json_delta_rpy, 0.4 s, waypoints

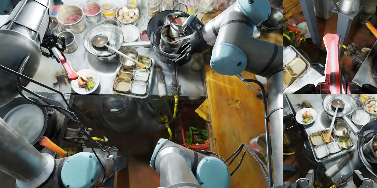R 446 -123 443, 21 36 -91, 87 -50 0, 77. L 476 421 353, -44 -31 -84, -58 82 0, 28. Camera 48 16 988, 38 2 -93, 3 -100 -1

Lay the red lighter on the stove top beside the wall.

{"right": {"position": {"x": -0.1, "y": 0.0, "z": -0.2}, "grip": 0.87}, "left": {"position": {"x": -34.0, "y": 146.3, "z": -15.3}, "rotation": {"roll": 0.0, "pitch": 0.3, "yaw": -17.2}, "grip": 0.00}}
